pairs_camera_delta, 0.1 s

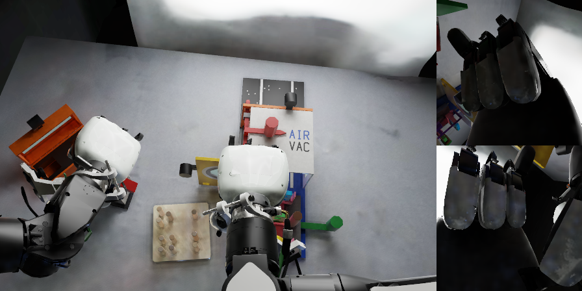R 18 78 591, -61 9 79, -29 90 -32, 39, tips 46 103 69, 49 38 74, 28 75 5, 41 72 -10, 52 72 -28. L -201 53 660, 9 44 89, 27 -88 40, 41, tips 35 -104 74, 36 -37 77, 22 -73 10, 36 -72 -4, 50 -71 -18. Camera 731, 0 -41 -91

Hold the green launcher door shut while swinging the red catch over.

R: position x=-65 y=-5 z=+17 rotation rx=+0.0 ry=-6.2 rz=+1.2 grip=-6 thumb thumb_x=+0 thumb_y=-1 thumb_z=+0 index index_x=+0 index_y=+1 index_z=+0 | L: position x=+0 y=-8 z=-18 rotation rx=+0.1 ry=-0.3 rz=-0.6 grip=+7 thumb thumb_x=+0 thumb_y=+0 thumb_z=+0 index index_x=+0 index_y=+0 index_z=+0
